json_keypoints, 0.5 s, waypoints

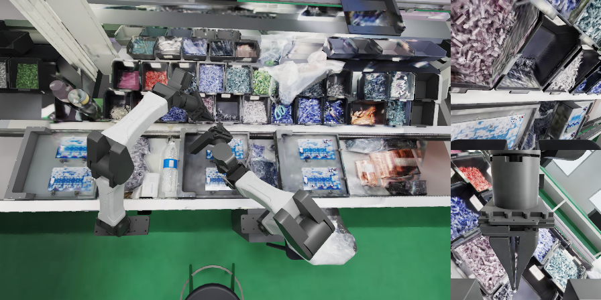R 359 -86 251, 94 29 -19, 34 -67 66, 24. L 397 -63 235, 14 -65 -75, 35 -67 65, 1. Camera 36 -67 956, 31 -6 -95, -1 -100 6
{"right": {"points": [246.8, -120.4, 273.6, 352.1, -71.1, 236.6, 366.9, -100.6, 265.8]}, "left": {"points": [381.0, 15.3, 325.0, 401.0, -70.0, 242.3, 393.7, -55.9, 228.6]}}

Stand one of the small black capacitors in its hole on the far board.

{"right": {"points": [246.6, -120.0, 273.2, 351.8, -70.6, 236.1, 366.7, -100.1, 265.4]}, "left": {"points": [383.4, 15.6, 335.6, 404.6, -71.2, 254.9, 397.8, -58.1, 241.5]}}
